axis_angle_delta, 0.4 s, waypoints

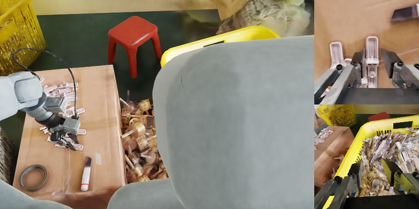R 423 -373 230, 69 54 -49, 51 -84 -21, 36. L 435 311 15, -7 -25 -97, -96 28 0, 29. Camera -83 93 845, 62 -9 -78, -15 -99 0

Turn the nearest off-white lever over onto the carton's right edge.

right position: 0.4 5.5 1.8; rotation: 0.81 -0.09 0.58 7.4; gripper: 3.6
left position: 0.0 -0.1 -0.4; rotation: 0.12 -0.74 -0.66 0.7; gripper: 0.0
